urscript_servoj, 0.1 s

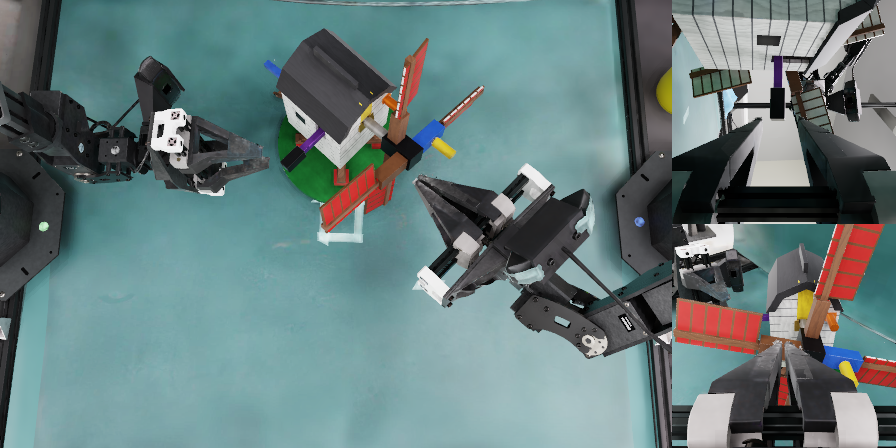R joints 29 0 43 -92 71 131, 1 -89 212, 69 70 -17, 71 -70 0, 0. L joints 21 18 67 22 -93 -96, 56 95 140, -2 -99 12, 7 12 99, 26. Camera -165 -11 786, 22 2 -98, 1 -100 -2
servoj([0.5053, 0.0016, 0.7529, -1.6050, 1.2308, 2.2894]) # right
rq_move(255) # right
servoj([0.3630, 0.3149, 1.1681, 0.3791, -1.6283, -1.6767]) # left
rq_move(158) # left

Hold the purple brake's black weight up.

servoj([0.3557, 0.3222, 1.1682, 0.3748, -1.6331, -1.6727]) # left
rq_move(155) # left
